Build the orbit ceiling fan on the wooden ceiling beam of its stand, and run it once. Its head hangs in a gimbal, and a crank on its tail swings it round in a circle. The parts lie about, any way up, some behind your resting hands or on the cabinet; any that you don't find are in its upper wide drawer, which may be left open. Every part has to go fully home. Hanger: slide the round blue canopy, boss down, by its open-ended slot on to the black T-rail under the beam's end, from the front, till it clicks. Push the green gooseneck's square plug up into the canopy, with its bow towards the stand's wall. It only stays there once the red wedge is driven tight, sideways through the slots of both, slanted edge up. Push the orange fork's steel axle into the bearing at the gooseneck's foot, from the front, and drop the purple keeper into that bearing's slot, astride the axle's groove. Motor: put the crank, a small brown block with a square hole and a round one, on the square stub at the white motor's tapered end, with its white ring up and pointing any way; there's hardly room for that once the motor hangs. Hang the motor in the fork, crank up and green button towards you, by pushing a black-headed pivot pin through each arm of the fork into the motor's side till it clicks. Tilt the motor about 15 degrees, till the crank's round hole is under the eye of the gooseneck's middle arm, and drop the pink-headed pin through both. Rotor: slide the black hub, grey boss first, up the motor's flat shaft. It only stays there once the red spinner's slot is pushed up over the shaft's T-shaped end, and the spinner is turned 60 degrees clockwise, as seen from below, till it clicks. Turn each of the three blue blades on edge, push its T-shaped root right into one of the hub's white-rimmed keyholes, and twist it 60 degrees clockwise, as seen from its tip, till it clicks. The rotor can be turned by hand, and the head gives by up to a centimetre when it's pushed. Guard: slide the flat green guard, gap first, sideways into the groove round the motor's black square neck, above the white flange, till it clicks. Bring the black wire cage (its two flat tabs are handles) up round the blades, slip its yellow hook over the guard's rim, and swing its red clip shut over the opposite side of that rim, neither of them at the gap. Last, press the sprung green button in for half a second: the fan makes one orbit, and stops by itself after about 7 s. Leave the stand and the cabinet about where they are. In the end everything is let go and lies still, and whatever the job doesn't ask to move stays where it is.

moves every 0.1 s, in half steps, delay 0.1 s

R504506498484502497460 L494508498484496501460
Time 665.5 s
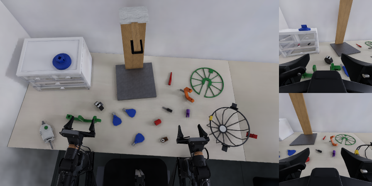C568 R568726296493525597600505506099 L429722304512520597599501488099

R508512494470504496460 L490516497468494502460
R509510491460504495460 L486518495456492501460
R511506491458506495460 L484514495454490501460
R513506491458506495464 L482512493452488501464
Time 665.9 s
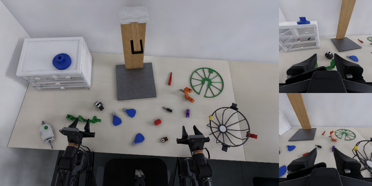C568 R568729294495544590600503504034 L428725303509540591600501490036

R513504491458506495481 L482512493452488501481
R514502493458506495495 L480510493454488501494
R514500495458506495500 L480508493456488499500
R516498493458506495500 L479506491454486499500
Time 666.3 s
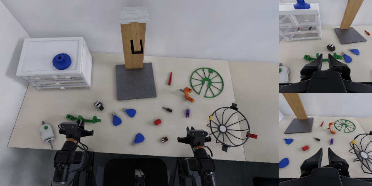C568 R569730293498565576600501501016 L424727302502563578600500497016

R515500489456506495500 L481506489454488499500
R511498491470504496500 L490502493468492498500
R509498491472502498500 L492502493470494498500
R509496491470502498500 L489500491468492496500
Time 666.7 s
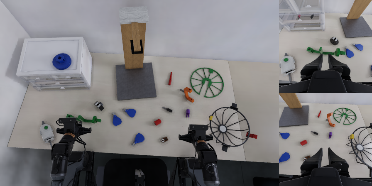C568 R571731291502579562600499498016 L422728300498578563600500503016

R508496494474502498500 L492500493472494498500
R507494492470502498500 L491500491470494496500
R509494489466504498500 L491500491466492496500
R509494491472504498500 L492498493470492498500
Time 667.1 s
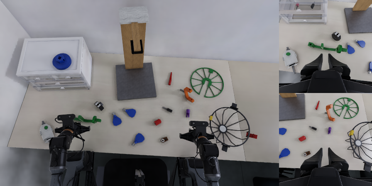C568 R572730290502588547600499497016 L420729298497588548600500507016

R508494496484502499500 L496496496482496497500
R506496498494502498500 L498496498492496499500
R504494500 L498496502
R502494502 L498498502
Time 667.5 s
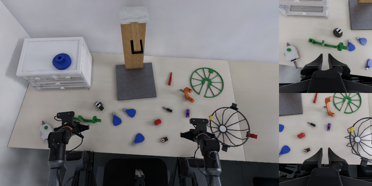C568 R573730289503591541600498496016 L420729297497591542600499509016

R504494502 L498496504
R504494502 L498496504
R504494502 L498496504
R502494502 L500496502
R502494502 L498496502
R502494502 L498496502
R504494502 L498496504
R504494502 L498496504
R502496502 L498496504
R502496502 L498496502
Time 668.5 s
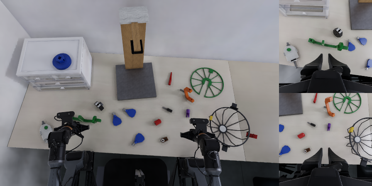C568 R573730289503591541600498496016 L420729297497591541600499509016

R502496502 L498496504
R504496502 L498496504
R504498502 L498496502
R502498500 L498496504
L498496504
L498496504
L498496504
L498496502
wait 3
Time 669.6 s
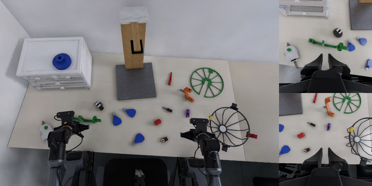C568 R573730289503591541600498496016 L419728298497591541600499509016

hold
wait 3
L490472535504496502540
L480442569510492503540
L474424594514488505538
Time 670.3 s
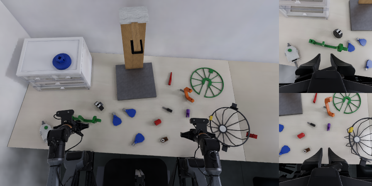C568 R573730289504591541600498496016 L419726300496591541600499510040

L468420604518486505519
L467422610518486505507
L467424612518486505500
L470436602518488505500
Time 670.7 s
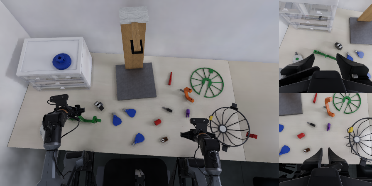C568 R573730289504591541600498496016 L414713317491588547599501517068

L472446590516488503500
L473452582516490503500
L483466555512492503500
L483468555512492503500
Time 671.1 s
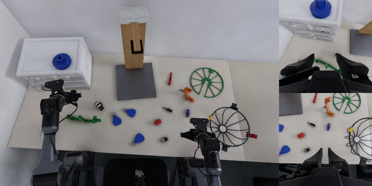C568 R573730289504591541600498496016 L409705333486585551597502524068

L480466565512492503500
L477460578516492503500
L477460584516492503500
L475460584516492503500
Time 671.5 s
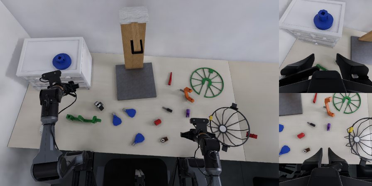C568 R573730289504591541600498496016 L406701344482582555596502528068

L473460584516490503500
L471462584518490503500
L471466584518490503500
L473468580518492503500
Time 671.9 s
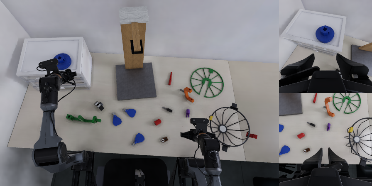C568 R573730289504591541600498496016 L402697356479579558595501532068

L482474557514494501500
L485478549512496501500
L485480543512496501500
L485480541512496503500
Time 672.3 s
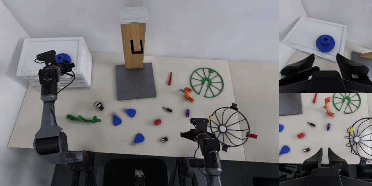C568 R573730289504591541600498496016 L399694366476575561593500536068

L488482537512496503500
L490482531510496501500
L492482527510496501500
L493484522508498501500
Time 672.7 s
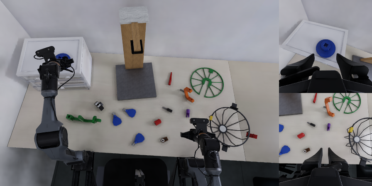C568 R573730289504591541600498496016 L397694371474573563593500538068

L493484520508498501500
L495484520508498501500
L493484520508498501500
L495486514508498501500
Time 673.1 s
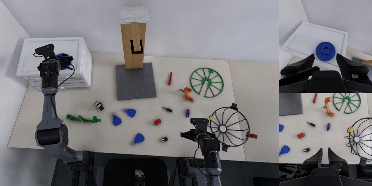C568 R573730289504591541600498496016 L396693374473572564592500539068

L499488508508500501500
L498488506506500502500
L500488504
L500490504
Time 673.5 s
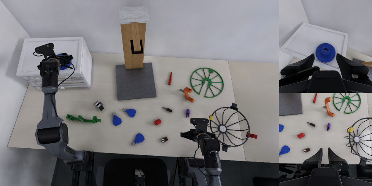C568 R573730289504591541600498496016 L396693375473572564592500539068

L500490504
L500490504
L500488502
L500488502
L500488502
L500488502
L500490502
L500490502
L499502514506494500500
L498516526506488502500
L494524532506486502500
L494526532504488502500
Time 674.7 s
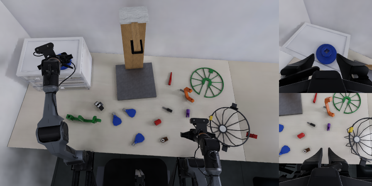C568 R573730289504591541600498496016 L394696378469571563589500545068

L498516524504492502500
L497508520504496502500
L497502518506498502500
L497500518506500500500
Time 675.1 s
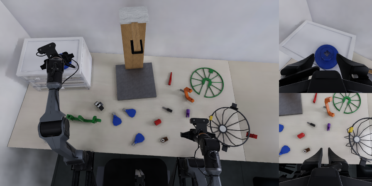C568 R573730289504591541600498496016 L392700380465571561587501548068

L499500514
L497500514
L497500514
L495502514
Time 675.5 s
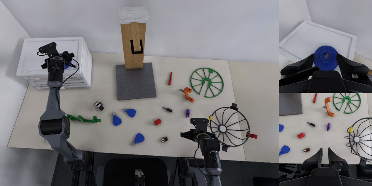C568 R573730289504591541600498496016 L392701382465571561588501548068

L497502514
L499498510
L502494508
L502490504
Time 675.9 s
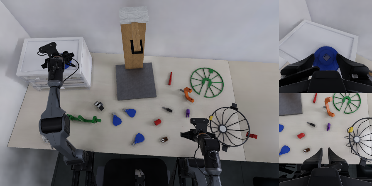C568 R573730289504591541600498496016 L391703384465571561587501548068

L502490504
L502490504
L502492504
L502492504
L502490504
L502492504
L502492504
L502492504
L502490504
L502490504
L502492502
L502494502
L502494502
L502494502
L502494502
L502496500
L502496500
L502496500
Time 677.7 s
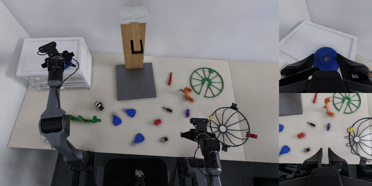C568 R573730289504591541600498496016 L391702384466570562588500548068

L502496500
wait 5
L500498500500500500460
L500498500500498500460
L500498498500498500460
L500498498500500500460
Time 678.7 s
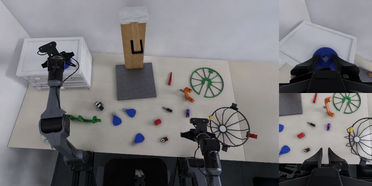C568 R573730289504591541600498496016 L392702384466570563588500548042

L500498498500500500460
L500498498500500502460
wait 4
L500482498
L498464498
L498466498
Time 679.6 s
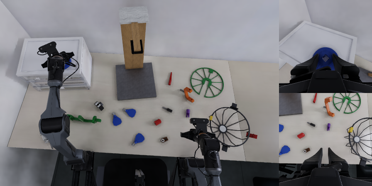C568 R573730289504591541600498496016 L391701384465570562587500549042

L500474500
L502488502
L502492502
L502492502
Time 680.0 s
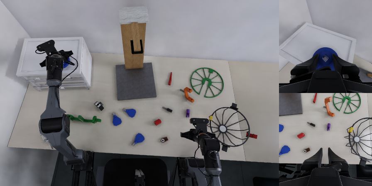C568 R573730289504591541600498496016 L391699384465570562587500549042

L500492502
L500494502
L502494502
L502494502
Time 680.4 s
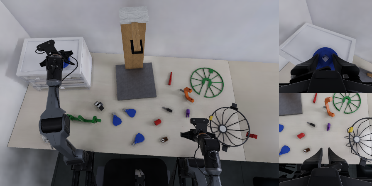C568 R573730289504591541600498496016 L391699384465570562587500549042

L500494502
L500494502
L500494502
L502494502
L502496502
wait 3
L504476502500502502490
L508456503500504506490
L516454505499512516490
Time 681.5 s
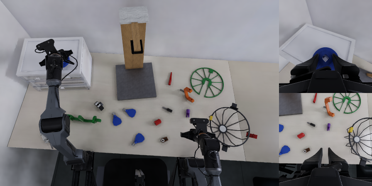C568 R573730289504591541600498496016 L391695384464569563587501549042

L524466506500520526490
L529480510498528534490
L531482512499530540490
L533476512501532542490
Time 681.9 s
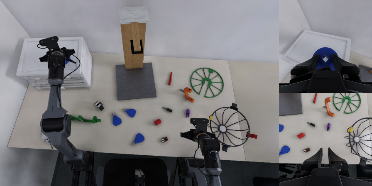C568 R573730289504591541600498496016 L395693386463567565591513539042

L537472512503532542490
L539472512503532542490
L541472509503534542490
L545474509503534542490
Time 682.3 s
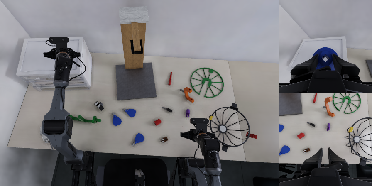C568 R573730289504591541600498496016 L401690388462558572592535520042

L547474507503534542490
L549476507503534542490
L551476507503534542490
L554476505503534542490
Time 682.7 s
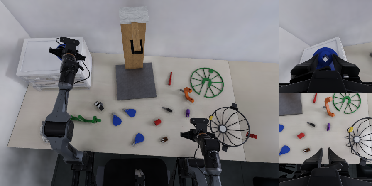C568 R573730289504591541600498496016 L408689389464552578585552505042

L556478502503534542490
L558480500504536540490
L560480500504536540490
L562480498504536540490
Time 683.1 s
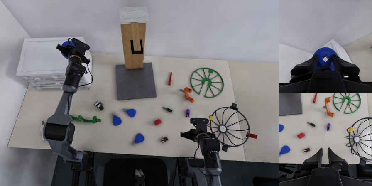C568 R573730289504591541600498496016 L418687390470544585569571487042

L566482496504536540490
L568484494504536540490
L568486492504536540490
L567488490504536540490
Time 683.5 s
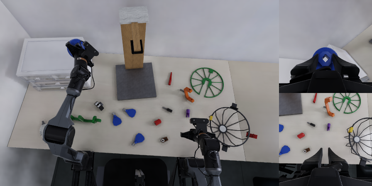C568 R573730289504591541600498496016 L426686390478539589552582477042

L569490488504536540490
L571492484504536538490
L573494481506536538490
L573496477506538538490
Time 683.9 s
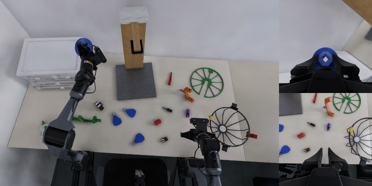C568 R573730289504591541600498496016 L439686388490534593526592469042

L573496475506538538490
L572498473506538538490
L572500471506538538490
L574504467506538536490
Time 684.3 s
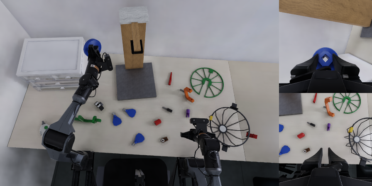C568 R573730289504591541600498496016 L450687385503531595500595469042

L574508465506538536490
L574510461508538536490
L571512457508538536490
L569514456508538536490
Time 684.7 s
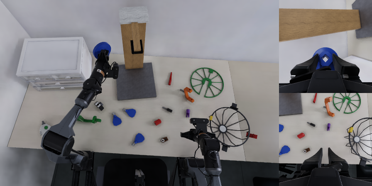C568 R573730289504591541600498496016 L462690379517531594476593474042

L569514454508538534490
L567518450508538534490
L567520446508538534490
L565520444508538534490
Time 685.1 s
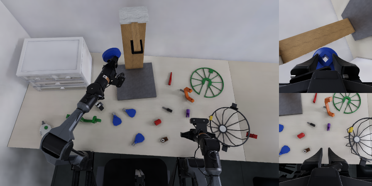C568 R573730289504591541600498496016 L473693372531532589454588484042

L562520442510540533490
L560520440510540531490
L558522438512540531490
L558522434512540529490
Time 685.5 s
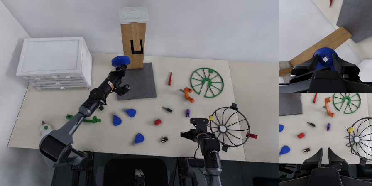C568 R573730289504591541600498496016 L483697363545535583438578501042

L556522432514540529490
L550520435514538527490
L540518441513534523490
L533516450511528517490
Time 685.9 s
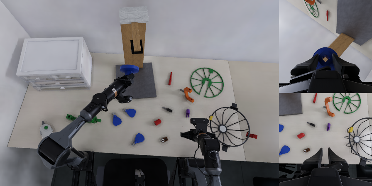C568 R573730289504591541600498496016 L491701353556537574429568520042

L520508467509518511490
L516506471506514508490
L512506473504512506490
L512506471504512506490
